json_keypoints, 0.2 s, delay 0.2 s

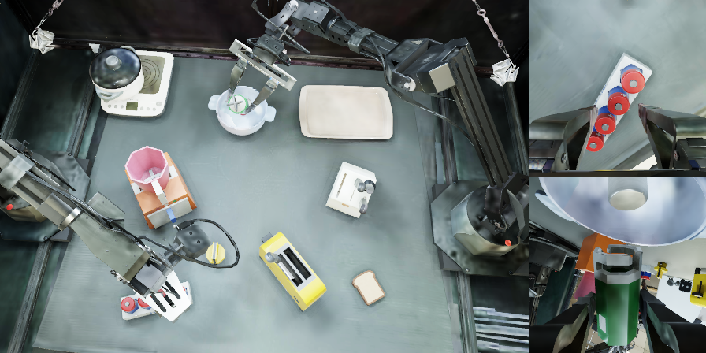R 204 54 121, -73 49 -47, -41 -87 -27, 38. L -189 164 72, 0 0 -100, -67 -74 1, 41. Camera -305 -25 877, 41 1 -91, 7 -100 2
{"right": {"points": [292.0, -4.7, 176.7, 215.8, 79.5, 128.3, 191.9, 29.1, 112.9]}, "left": {"points": [-188.1, 164.5, 191.9, -209.1, 141.2, 72.0, -168.1, 187.0, 71.7]}}

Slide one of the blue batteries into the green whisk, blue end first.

{"right": {"points": [291.9, -4.8, 176.9, 208.0, 63.0, 123.2, 199.8, 45.6, 117.9]}, "left": {"points": [-188.5, 165.6, 179.4, -209.6, 142.4, 59.6, -168.5, 188.2, 59.3]}}
